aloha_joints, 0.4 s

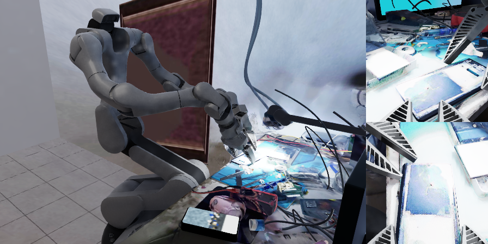R joints -36 -26 -47 -76 4 -49 58, 385 -23 22, 23 52 -82, 91 -40 0, 76. L joints 67 28 14 -74 -10 12 -53, 392 92 20, 51 -75 -42, -83 -56 -1, 30. Base. Camera 577 -1188 604, -35 87 -34, 93 38 0
[1.171, 0.481, 0.242, -1.294, -0.174, 0.204, -0.927, 0.25, -0.630, -0.455, -0.818, -1.325, 0.067, -0.860, 1.008, 0.64, 0.000, 0.000, 0.000]

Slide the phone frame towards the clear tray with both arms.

[1.212, 0.492, 0.207, -1.335, -0.187, 0.227, -0.894, 0.22, -0.571, -0.395, -0.858, -1.203, 0.056, -0.775, 1.040, 0.58, 0.000, 0.000, 0.000]
